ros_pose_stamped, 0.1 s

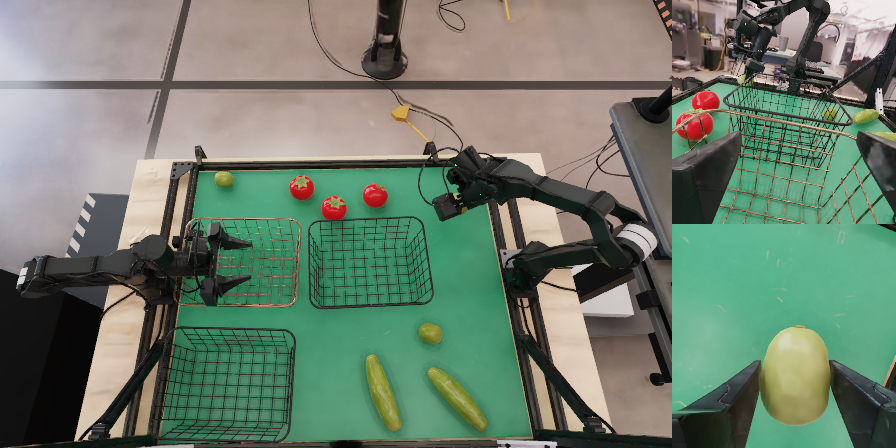R 201 -317 65, 29 10 -95, 37 -93 2, 45. L 13 216 164, 5 -100 -7, -98 -6 17, 80. Camera -309 12 1033, 43 0 -90, -2 -100 -1
right_pose: {position: {x: 0.2015, y: -0.3169, z: 0.0655}, orientation: {x: -0.970, y: -0.190, z: -0.151, w: 0.021}}
right_gripper: {position: 0.0449}
left_pose: {position: {x: 0.0130, y: 0.2156, z: 0.1642}, orientation: {x: 0.570, y: -0.460, z: 0.451, w: 0.510}}
left_gripper: {position: 0.0798}

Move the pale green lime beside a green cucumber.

right_pose: {position: {x: 0.1920, y: -0.3138, z: 0.0723}, orientation: {x: -0.968, y: -0.197, z: -0.154, w: 0.025}}
right_gripper: {position: 0.0229}
left_pose: {position: {x: 0.0130, y: 0.2156, z: 0.1640}, orientation: {x: 0.570, y: -0.460, z: 0.451, w: 0.509}}
